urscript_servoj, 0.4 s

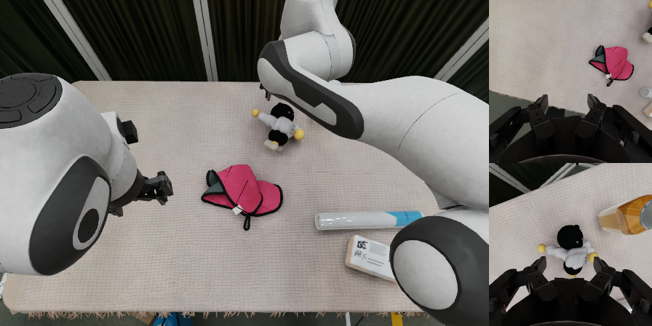R joints -4 49 25 -68 -20 112 -4, 738 -95 140, -1 0 -100, -34 -94 0, 85. L joints -13 -25 9 -142 4 117 -67, 410 225 282, -1 0 -100, 25 -97 0, 72. Camera 258 39 812, 40 -2 -92, -3 -100 1
servoj([-0.0729, 0.8466, 0.4399, -1.1859, -0.3456, 1.9548, -0.0726]) # right
rq_move(0) # right
servoj([-0.2306, -0.4339, 0.1569, -2.4710, 0.0737, 2.0370, -1.1611]) # left
rq_move(39) # left

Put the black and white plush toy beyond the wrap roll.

servoj([-0.0423, 1.0049, 0.4157, -1.0332, -0.3735, 1.9660, -0.0921]) # right
rq_move(38) # left
